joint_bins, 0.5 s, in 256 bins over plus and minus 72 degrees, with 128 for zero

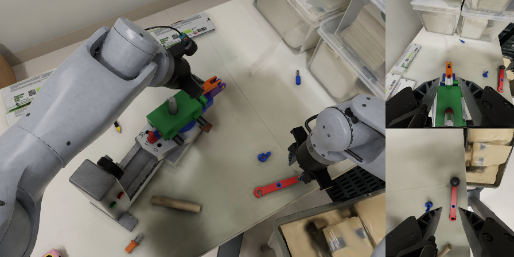R joints -128 -28 109 -128 158 -32 -80, 239 -314 77, 6 9 -99, -99 14 -4, 34. L joints 4 -85 6 -61 -68 43 -27, 503 -182 195, 15 -58 -80, -97 -25 0, 40. Camera 117 23 809, 41 -21 -89, -47 -89 0

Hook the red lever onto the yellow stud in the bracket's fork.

126 133 126 131 134 125 133 112 128 128 128 128 128 128 128 122
